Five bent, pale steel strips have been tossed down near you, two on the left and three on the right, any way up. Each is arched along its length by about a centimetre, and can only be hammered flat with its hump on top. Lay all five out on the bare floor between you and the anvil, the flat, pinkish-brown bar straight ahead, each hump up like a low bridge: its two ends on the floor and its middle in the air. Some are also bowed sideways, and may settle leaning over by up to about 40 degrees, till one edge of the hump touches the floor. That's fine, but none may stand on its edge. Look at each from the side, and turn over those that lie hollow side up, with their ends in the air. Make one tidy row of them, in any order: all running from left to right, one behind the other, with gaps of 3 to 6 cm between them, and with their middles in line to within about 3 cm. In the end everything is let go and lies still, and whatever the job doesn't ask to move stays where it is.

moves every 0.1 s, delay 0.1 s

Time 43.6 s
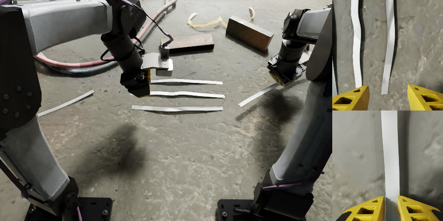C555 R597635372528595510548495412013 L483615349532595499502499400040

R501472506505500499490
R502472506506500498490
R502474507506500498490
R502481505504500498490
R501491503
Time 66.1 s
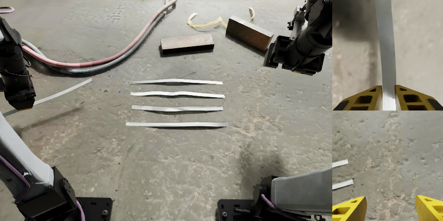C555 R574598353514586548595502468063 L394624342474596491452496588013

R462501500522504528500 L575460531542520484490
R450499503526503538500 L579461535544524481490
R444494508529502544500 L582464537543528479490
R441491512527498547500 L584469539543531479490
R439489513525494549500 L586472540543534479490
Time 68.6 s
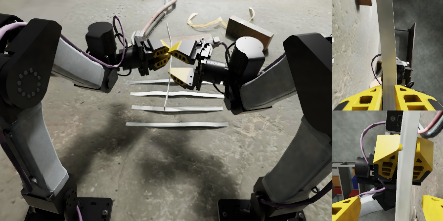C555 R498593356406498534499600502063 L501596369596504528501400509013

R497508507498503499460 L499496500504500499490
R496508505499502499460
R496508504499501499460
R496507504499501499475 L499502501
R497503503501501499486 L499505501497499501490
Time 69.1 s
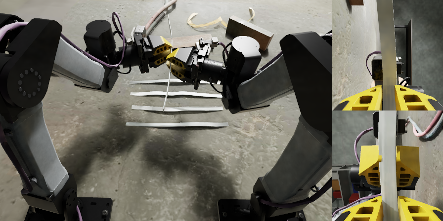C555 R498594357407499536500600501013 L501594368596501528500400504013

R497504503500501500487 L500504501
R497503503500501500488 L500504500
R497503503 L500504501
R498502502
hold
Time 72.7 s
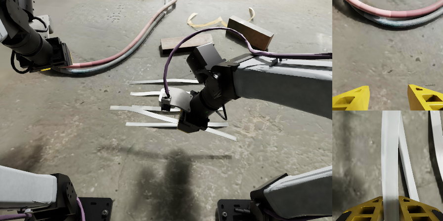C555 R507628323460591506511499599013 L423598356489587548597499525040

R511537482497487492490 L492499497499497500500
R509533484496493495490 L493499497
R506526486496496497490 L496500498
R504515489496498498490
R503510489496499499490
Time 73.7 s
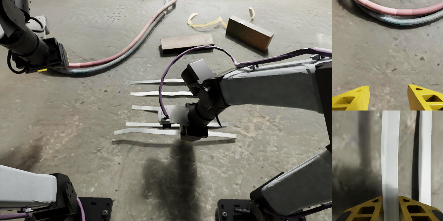C555 R510638322465594504500496600013 L421598355487587547596500527040

R503504488494500499490
R501502492496500499490
R500501494
R499500496
hold
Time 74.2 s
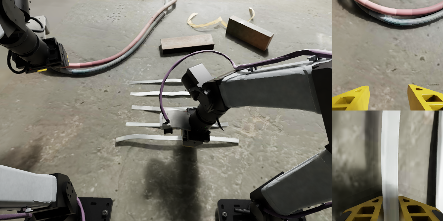C555 R510639319467594500499500600013 L421598355487587547596500527040

hold
hold
hold
hold
R500502501
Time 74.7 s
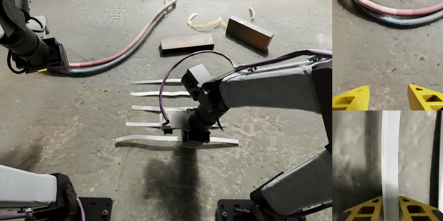C555 R510639319466594499500501600013 L421598355487587547596500527040

R500504501500499501490
R500507500501499501528
R500508501501498501528
R499505503502498501521
R499502505503499501500
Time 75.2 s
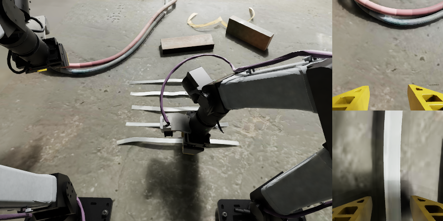C555 R510641317466594497500503600039 L421598355487587547596500527040

R499500505503499500500
R500499504
R501486504
R501473504
R509459504
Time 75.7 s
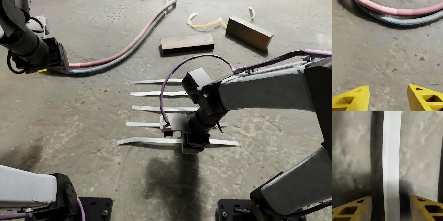C555 R510640317466594496500504600039 L421598355487587547596500527040

R516448506504499499500
R539449502502498498500
R559455497500498496500
R574460492498497496500
R577460487497494496500
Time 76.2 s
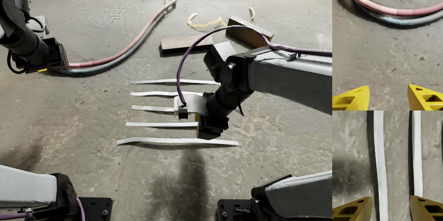C555 R526623321466594503505499600039 L421598355487587547596500527040

R574460486498492499500
R569460485498490501500
R550468483498489502500
R532476483498488503500
R512488484497488503500
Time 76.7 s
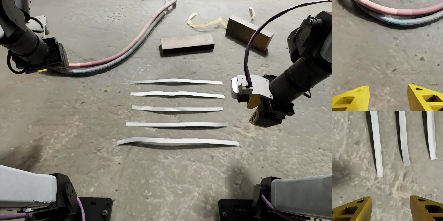C555 R553609321467594504506497600039 L421598355487587547596500527040

R503493487497491502500
R500494491498494501500
R500494494498497500500
R501495496
R501495497
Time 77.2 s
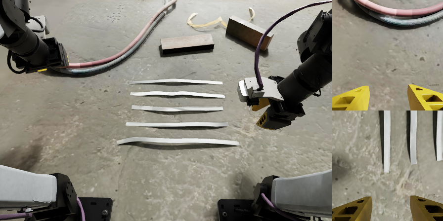C555 R553609319465594500499499600039 L421598355487587547596500527040

R501496497
R501498497
R501499498
hold
hold
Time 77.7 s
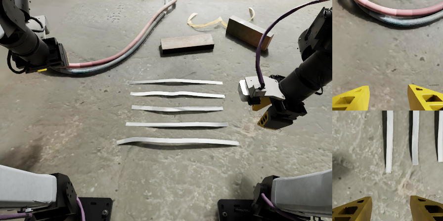C555 R553607318465594499498500600039 L421598355487587547596500527040

hold
hold
hold
hold
hold
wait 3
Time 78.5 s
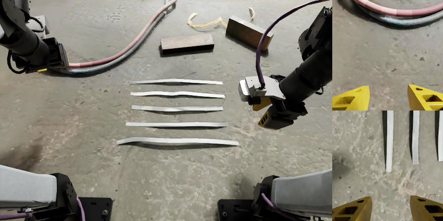C555 R553607318465594499498501600039 L421598355487587547596500527040

hold
hold
hold
hold
hold
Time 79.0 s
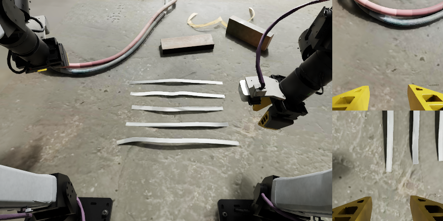C555 R553607318465594499498501600039 L421598355487587547596500527040

hold
hold
hold
hold
hold
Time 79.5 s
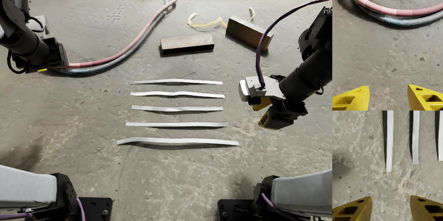C555 R553607318465594499498501600039 L421598355487587547596500527040

done
